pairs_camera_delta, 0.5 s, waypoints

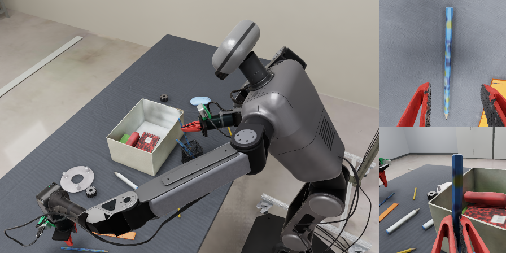R -17 8 1319, -98 16 -10, -17 -57 80, 6. L -399 373 1116, 0 72 69, 9 -69 72, 36. Camera 1127, 0 -72 -69

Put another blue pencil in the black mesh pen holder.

R: position x=+21 y=+53 z=+48 rotation rx=+0.7 ry=+0.8 rz=-0.3 grip=-6 | L: position x=+0 y=+0 z=+0 rotation rx=+0.1 ry=-0.3 rz=+0.0
